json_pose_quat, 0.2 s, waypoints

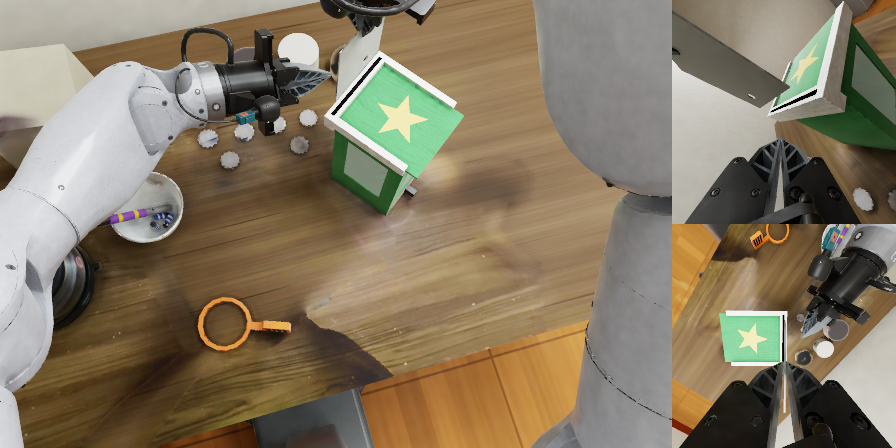R 502 -191 340, 1 1 -100, 79 61 1, 2. L 537 -153 207, 12 -96 -26, -53 17 -83, 0. Camera 142 -34 870, 26 -11 -96, -27 -96 4
{"right": {"position": [0.502, -0.191, 0.340], "rotation": [0.001, 0.443, 0.896, 0.004], "gripper": 0.002}, "left": {"position": [0.537, -0.153, 0.207], "rotation": [0.122, 0.254, -0.753, 0.594], "gripper": 0.000}}

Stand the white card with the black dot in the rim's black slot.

{"right": {"position": [0.500, -0.192, 0.332], "rotation": [0.001, 0.443, 0.897, 0.007], "gripper": 0.000}, "left": {"position": [0.536, -0.153, 0.207], "rotation": [0.125, 0.252, -0.752, 0.596]}}
